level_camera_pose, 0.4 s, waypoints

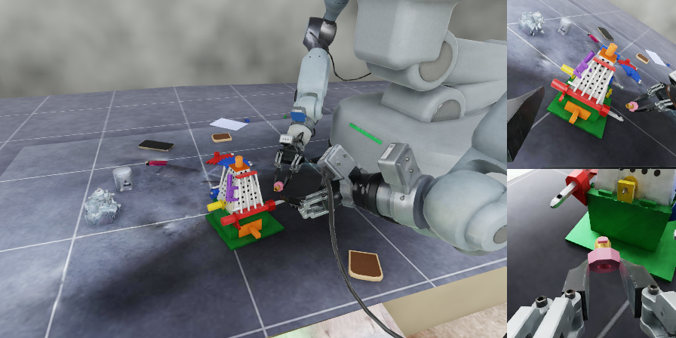R 82 503 830, -36 56 -74, -89 3 46, 28. L 83 312 536, -63 27 73, 61 -41 68, 101. Camera 584, 0 48 88, 100 0 0
R521626458464556426411503546028 L521578384437527573561459568101

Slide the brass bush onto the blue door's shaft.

R512624465437563455442501582000
